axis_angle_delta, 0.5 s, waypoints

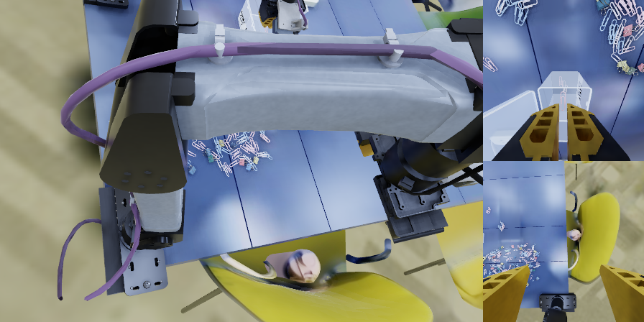R 276 -353 304, 46 1 -89, 0 -100 -2, 93. L 353 148 84, 1 -1 -100, -100 6 -1, 6. Camera -91 -434 626, 43 34 -84, 90 -22 38

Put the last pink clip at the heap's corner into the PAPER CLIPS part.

right position: 0.0 0.0 0.0
left position: -0.1 0.5 -1.9; rotation: 0.74 0.67 0.03 2.0; gripper: 0.4
